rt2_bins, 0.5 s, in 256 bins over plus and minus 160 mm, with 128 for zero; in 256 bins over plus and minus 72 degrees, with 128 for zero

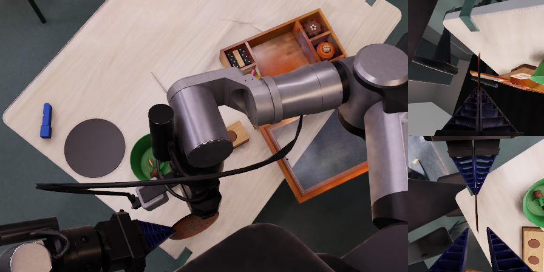R 250 -71 158, -25 25 -93, 95 -12 -29, 31. L 241 -4 107, -26 -80 -54, 95 -11 -29, 4. Camera 136 -16 1105, 23 -14 -96, -54 -84 0

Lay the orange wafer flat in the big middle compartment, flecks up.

0 125 131 117 128 128 128 180 128 128 128 128 128 128 255
